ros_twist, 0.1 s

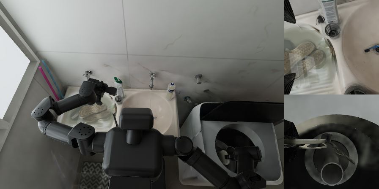R 49 -671 42, 10 2 -99, 0 -100 -2, 7. L 404 260 237, 15 -3 -99, -96 22 -15, 95. Camera -196 -38 1363, 49 1 -87, 4 -100 1

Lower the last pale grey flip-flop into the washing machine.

right_twist: {linear: {x: 0.008, y: -0.013, z: -0.228}, angular: {x: -0.04, y: 0.05, z: 0.02}}
right_gripper: {position: 0.000}
left_twist: {linear: {x: 0.000, y: 0.000, z: 0.000}, angular: {x: 0.00, y: 0.00, z: 0.00}}
left_gripper: {position: 0.094}
